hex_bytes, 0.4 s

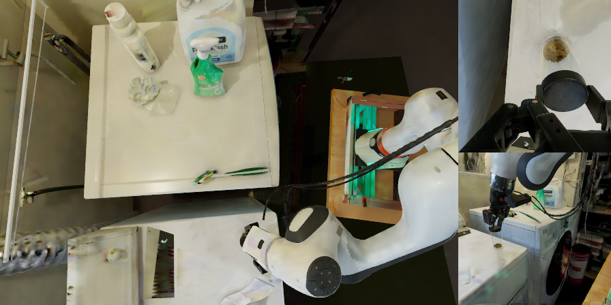R 62 730 -171, -29 95 -6, 24 1 -97, 50. Camera 836, 0 99 17, 100 0 0

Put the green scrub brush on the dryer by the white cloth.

7F77F378E8018177F1277
